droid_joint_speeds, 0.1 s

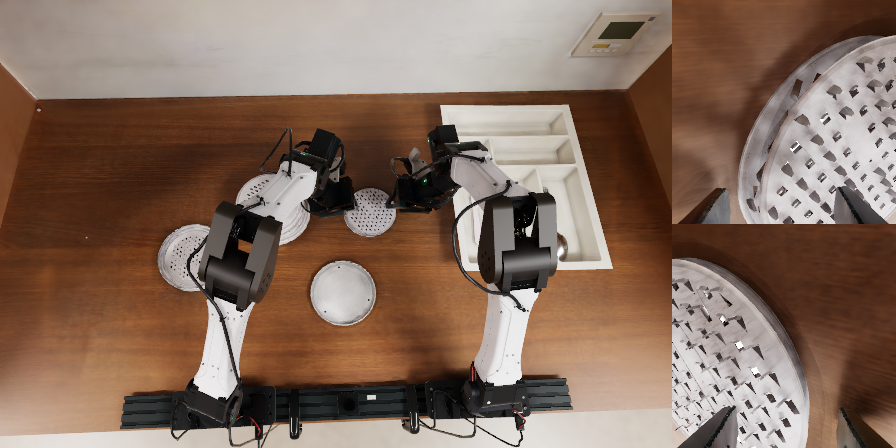R joints 5 131 94 -51 -31 4, 423 -127 26, -3 52 -86, -1 -86 -52, 40. L joints -24 133 100 -43 25 -27, 420 -10 26, -1 -48 -88, 3 -88 48, 42. Camera 35 45 931, 36 -3 -93, -3 -100 2

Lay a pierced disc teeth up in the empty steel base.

[0.08, 0.04, 0.08, -0.05, 0.03, 0.00, 0.56, -0.03, 0.04, 0.07, -0.01, -0.01, -0.03, 0.55]
